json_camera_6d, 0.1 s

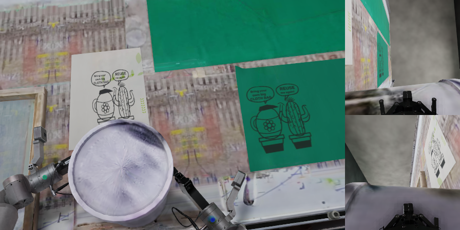R 4 163 924, -64 -70 31, 0 41 91, 0. L -212 94 949, 86 -48 19, -2 -41 -91, 0. Camera 1071, 0 -43 -90
{"right": {"position": [0.004, 0.163, 0.924], "rotation": [0.766, -0.585, 0.267, -0.003, 0.412, 0.911], "gripper": 0.000}, "left": {"position": [-0.212, 0.094, 0.949], "rotation": [-0.514, -0.776, 0.365, -0.024, -0.413, -0.911], "gripper": 0.000}}

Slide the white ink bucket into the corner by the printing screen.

{"right": {"position": [-0.013, 0.172, 0.917], "rotation": [0.725, -0.623, 0.294, -0.014, 0.414, 0.910], "gripper": 0.000}, "left": {"position": [-0.219, 0.095, 0.949], "rotation": [-0.513, -0.777, 0.364, -0.022, -0.412, -0.911], "gripper": 0.000}}
